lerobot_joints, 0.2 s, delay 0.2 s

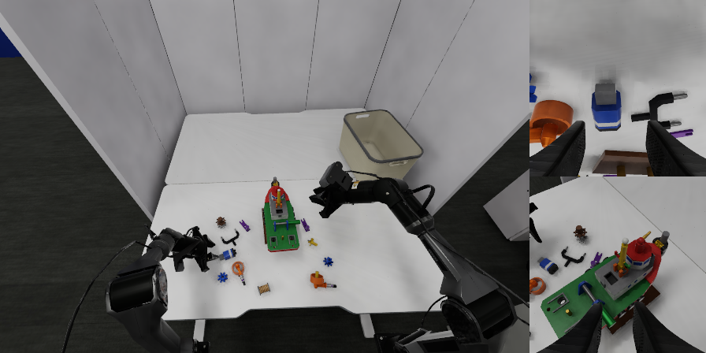R joints 19 91 -90 29 56 -42, 370 -83 343, 43 62 -66, 82 -58 -1, 24. L joints 14 101 -50 -44 46 -65, 323 275 73, 20 -45 -87, 94 33 5, 45. Camera -45 70 929, 65 0 -76, -3 -100 -3
{"right_j1.pos": 19.0, "right_j2.pos": 90.7, "right_j3.pos": -90.4, "right_j4.pos": 29.3, "right_j5.pos": 56.4, "right_j6.pos": -41.6, "right_grip.pos": 24, "left_j1.pos": 14.3, "left_j2.pos": 101.4, "left_j3.pos": -50.4, "left_j4.pos": -43.9, "left_j5.pos": 45.6, "left_j6.pos": -65.2, "left_grip.pos": 45}

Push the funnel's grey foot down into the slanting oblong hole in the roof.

{"right_j1.pos": 19.0, "right_j2.pos": 90.7, "right_j3.pos": -90.4, "right_j4.pos": 29.3, "right_j5.pos": 56.4, "right_j6.pos": -41.6, "right_grip.pos": 25, "left_j1.pos": 14.3, "left_j2.pos": 102.1, "left_j3.pos": -49.2, "left_j4.pos": -45.3, "left_j5.pos": 46.6, "left_j6.pos": -65.5, "left_grip.pos": 46}
